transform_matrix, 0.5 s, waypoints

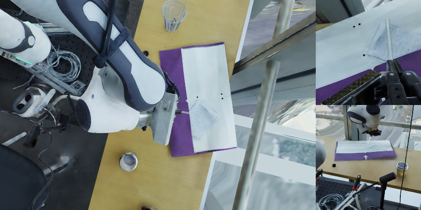R 635 -116 190, 65 20 -74, 6 -98 -21, 4. Camera 569 -139 867, -1 4 -100, 97 25 0
matrix: 0.760 0.063 0.647 0.635 -0.087 -0.977 0.197 -0.116 0.644 -0.206 -0.737 0.190; gripper: 0.004

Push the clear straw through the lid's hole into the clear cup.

matrix: 0.868 0.435 0.241 0.599 0.205 -0.753 0.625 0.009 0.453 -0.493 -0.743 0.257; gripper: 0.000
